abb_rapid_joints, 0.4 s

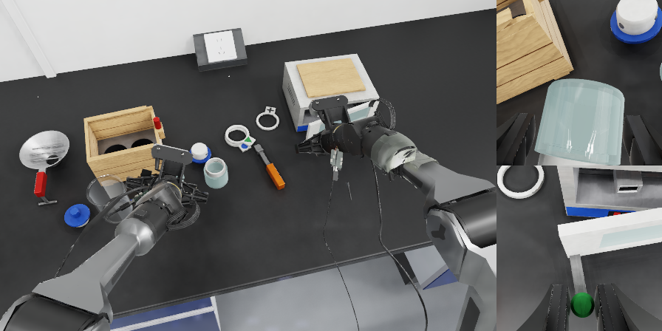R joints 4 117 -82 -1 27 3, 512 -255 75, 57 3 -82, 6 -100 0, 15. L joints -31 118 -80 49 27 -45, 483 102 71, 68 0 -73, -30 -91 -28, 57. Camera 18 34 778, 55 -13 -82, -23 -97 0
T_ROB_R: MoveAbsJ [4.1,116.5,-82.2,-0.6,26.6,3.3], vmax, fine, tool0;
T_ROB_R: g_MoveTo 15.0;
T_ROB_L: MoveAbsJ [-30.7,118.5,-80.0,49.0,26.8,-45.1], vmax, fine, tool0;
T_ROB_L: g_MoveTo 57.4;

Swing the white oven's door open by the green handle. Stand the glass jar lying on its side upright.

T_ROB_R: MoveAbsJ [-6.3,103.9,-61.8,21.4,20.9,-27.9], vmax, fine, tool0;
T_ROB_R: g_MoveTo 0.0;
T_ROB_L: MoveAbsJ [-31.2,115.7,-79.6,50.0,27.2,-18.1], vmax, fine, tool0;
T_ROB_L: g_MoveTo 41.9;
